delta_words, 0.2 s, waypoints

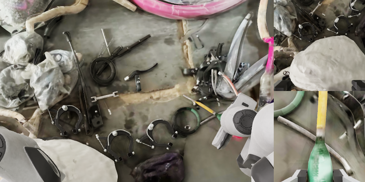R 321 1146 189, 9 98 17, 49 -19 85, 29. L -262 863 46, 0 100 1, 80 0 -60, 77. Camera 1176, 0 97 25, 100 0 0

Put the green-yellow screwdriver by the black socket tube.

R up 52 near 2 tipaway 0 close 29 L right 0 open 1
